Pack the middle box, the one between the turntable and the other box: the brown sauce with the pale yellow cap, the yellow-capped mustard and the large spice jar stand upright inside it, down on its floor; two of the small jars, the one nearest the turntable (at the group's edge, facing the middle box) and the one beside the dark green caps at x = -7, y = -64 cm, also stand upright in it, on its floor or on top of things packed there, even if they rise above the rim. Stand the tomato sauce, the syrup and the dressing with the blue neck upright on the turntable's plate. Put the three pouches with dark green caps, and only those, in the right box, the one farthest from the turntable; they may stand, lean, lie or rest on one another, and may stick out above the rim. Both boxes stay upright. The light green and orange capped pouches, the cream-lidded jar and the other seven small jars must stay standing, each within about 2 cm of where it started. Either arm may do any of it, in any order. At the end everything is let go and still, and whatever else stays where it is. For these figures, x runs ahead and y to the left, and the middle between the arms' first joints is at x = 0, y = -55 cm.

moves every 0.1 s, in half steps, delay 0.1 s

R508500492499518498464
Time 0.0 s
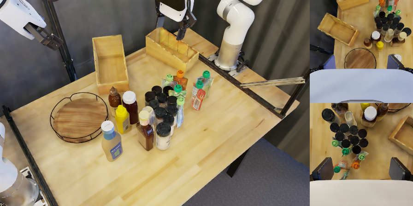C551 R512631429480596481570500429089e612580504 L435596384528585544437482576089e337595312

R515500485498538494465
R516500482496562491474
R511500485495584489492
R511500485495588489500
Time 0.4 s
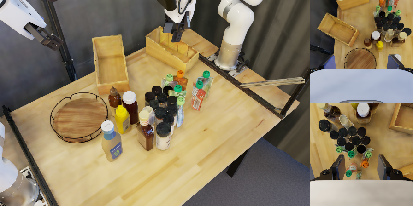C551 R514631427479597486536494407055e612580501 L435596384528585544437482576089e337595312

R511500485495586489500
R510502487495588489500
R510504487495588487500
R510506487495586487500
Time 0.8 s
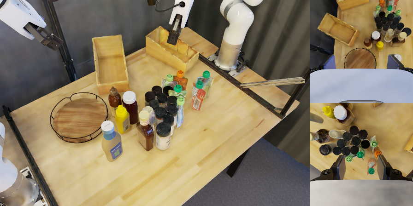C551 R517631425482598496466490407054e609579495 L435596384528585544437482576089e337595312

R507508486495588487500
R509510485495588487500
R509512485495586487500
R511520485495586487500
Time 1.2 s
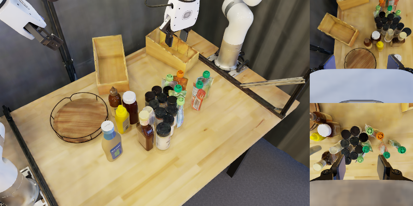C551 R519633423491600502413493452054e604578491 L435596384528585544437482576089e337595312

R512528486495588487500
R515556485496564491500
R518582481498538494500
R522616486500518496500
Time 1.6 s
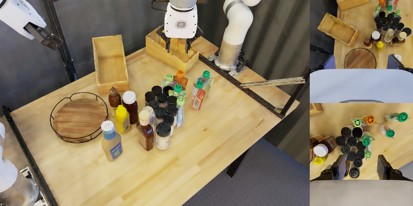C551 R521641419498600499400498506054e601578489 L435596384528585544437482576089e337595312

R518634492
R517634499
R514626503
R510588504
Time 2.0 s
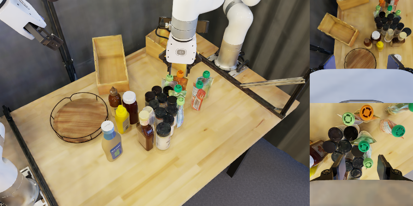C551 R523666417498600499401498511054e600578489 L435596384528585544437482576089e337595312

R511558506
R503524501
R505510502
hold
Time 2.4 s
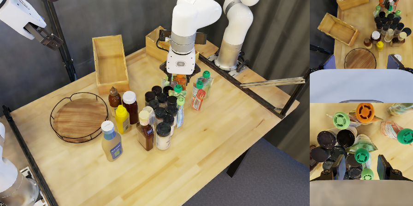C551 R524676418500600500401500510054e597578488 L435596384528585544437482576089e337595312

hold
R501514497
R501528497
R504544500
R503548503
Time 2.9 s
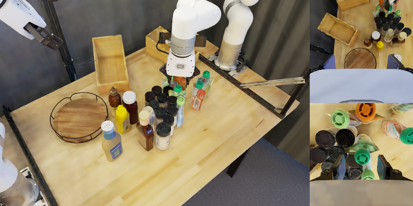C551 R524680417499600499401499510054e595578488 L435596384528585544437482576089e337595312

R506538504
R503524503
R500510500
R501504502
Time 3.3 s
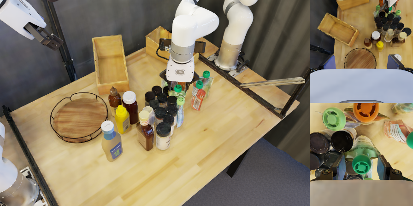C551 R524686417500600500401500510054e592578487 L435596384528585544437482576089e337595312

hold
hold
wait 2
R500500500501500497460 L500500500500500500465
R500500500502500499460 L500500500500500500465
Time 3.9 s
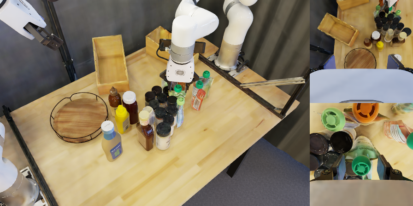C551 R524686417500600500401500510049e592578487 L435596384528585544437482576084e337595312

R499500498500500500470 L500500500500500500474
R502500499500498500484 L500500500500500500492
R500500500500500500484
R500500500500500500484
